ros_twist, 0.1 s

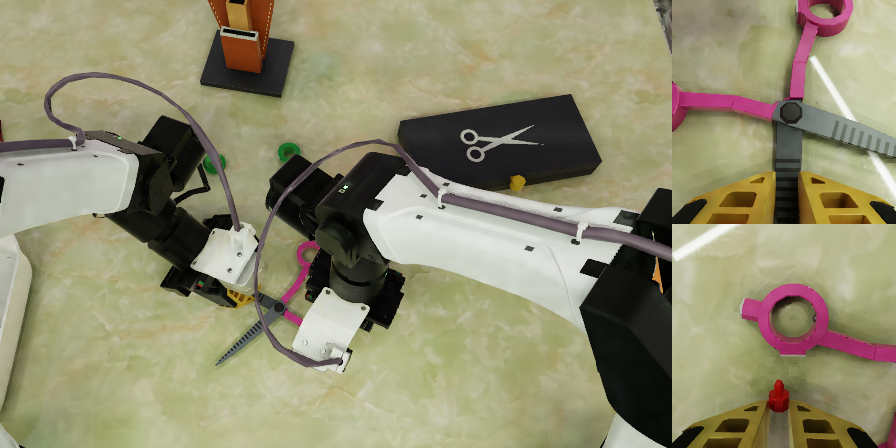R 200 -41 34, -12 3 -99, 44 90 -3, 9. L 235 81 15, -31 -63 -71, -90 44 0, 12. Camera 2 3 707, 42 -4 -91, -2 -100 4

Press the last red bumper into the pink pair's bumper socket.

right_twist: {linear: {x: -0.005, y: 0.009, z: -0.024}, angular: {x: 0.04, y: 0.07, z: 0.02}}
right_gripper: {position: 0.000}
left_twist: {linear: {x: 0.000, y: 0.000, z: 0.000}, angular: {x: 0.00, y: 0.00, z: 0.00}}
left_gripper: {position: 0.000}
